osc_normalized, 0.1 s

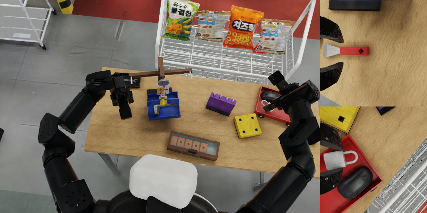R 587 -482 67, 23 10 -97, 63 -77 7, 40. L 533 221 64, 13 4 -99, -31 95 0, 47. Camera -8 16 1328, 39 2 -92, 9 -100 2

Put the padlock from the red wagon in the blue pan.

[0.000, 0.000, 0.000, 0.000, 0.000, 0.000, 1.00, 0.000, 0.000, 0.000, 0.000, 0.000, 0.000, -0.02]
